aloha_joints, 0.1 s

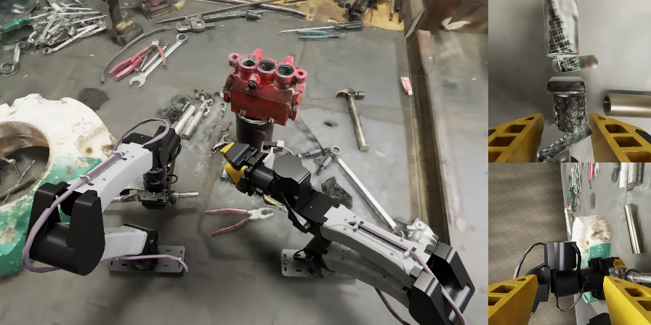R joints 48 43 19 16 -7 91, 193 16 233, 56 82 -14, -12 -10 -99, 57. L joints -14 70 40 -64 -11 -108, 161 224 72, -2 21 -98, 100 6 0, 39. Camera -183 -32 854, 51 1 -86, 3 -100 0
[-0.247, 1.230, 0.696, -1.109, -0.193, -1.884, 0.41, 0.838, 0.754, 0.327, 0.276, -0.129, 1.585, 0.61]

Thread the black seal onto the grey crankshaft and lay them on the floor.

[-0.254, 1.259, 0.586, -0.991, -0.235, -1.920, 0.00, 0.830, 0.739, 0.316, 0.269, -0.146, 1.569, 0.62]
